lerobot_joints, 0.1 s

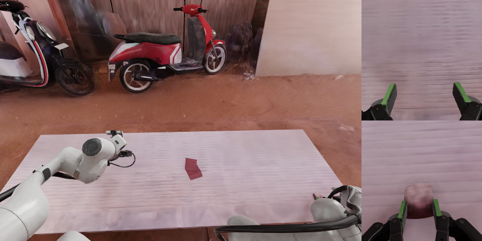R joints -90 51 18 -87 36 137 -104, 285 -987 48, 61 2 -79, 1 -100 -1, 46. L joints -31 -39 26 -154 33 143 -27, 460 270 340, 47 0 -88, 1 -100 0, 91. Camera -81 -31 1159, 70 -5 -71, -4 -100 2
{"right_j1.pos": -90.5, "right_j2.pos": 51.0, "right_j3.pos": 17.9, "right_j4.pos": -87.0, "right_j5.pos": 35.9, "right_j6.pos": 137.0, "right_j7.pos": -104.5, "right_grip.pos": 51, "left_j1.pos": -31.0, "left_j2.pos": -38.6, "left_j3.pos": 26.1, "left_j4.pos": -154.0, "left_j5.pos": 32.6, "left_j6.pos": 143.2, "left_j7.pos": -26.5, "left_grip.pos": 100}

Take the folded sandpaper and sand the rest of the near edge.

{"right_j1.pos": -91.3, "right_j2.pos": 55.5, "right_j3.pos": 18.6, "right_j4.pos": -83.6, "right_j5.pos": 36.8, "right_j6.pos": 138.1, "right_j7.pos": -107.1, "right_grip.pos": 7, "left_j1.pos": -31.0, "left_j2.pos": -38.6, "left_j3.pos": 26.1, "left_j4.pos": -154.0, "left_j5.pos": 32.6, "left_j6.pos": 143.2, "left_j7.pos": -26.5, "left_grip.pos": 100}
